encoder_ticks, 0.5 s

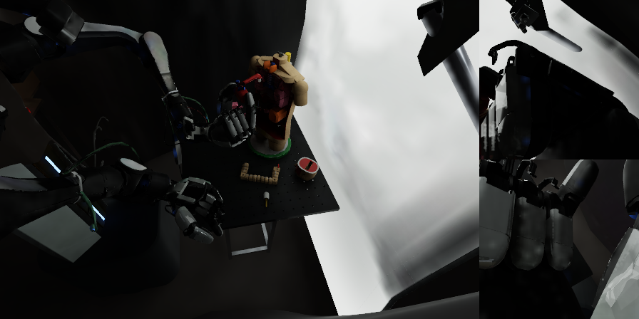R joints -46 -41 27 -88 -36 -54, 338 -318 88, -1 -79 -62, -59 -49 64, 23, tips 52 104 74, 53 55 78, 28 80 14, 41 79 -2, 54 79 -14. L joints 35 -101 80 -13 -61 -104, 464 -65 284, 64 36 68, 49 -87 0, 37, tips 38 -105 75, 39 -42 77, 23 -73 15, 37 -72 0, 52 -72 -12. Camera 352 -564 630, 14 64 -76, 97 -23 -2
1523,1580,2350,1052,1636,1437,23,52,104,74,53,55,78,28,80,14,41,79,-2,54,79,-14,2443,903,2955,1904,1356,864,37,38,-105,75,39,-42,77,23,-73,15,37,-72,0,52,-72,-12

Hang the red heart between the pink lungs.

1523,1580,2350,1052,1636,1437,30,52,103,74,53,56,77,28,80,14,41,79,-2,54,79,-14,2464,895,2958,1860,1359,827,19,38,-105,75,39,-42,77,23,-73,15,37,-72,0,53,-72,-12
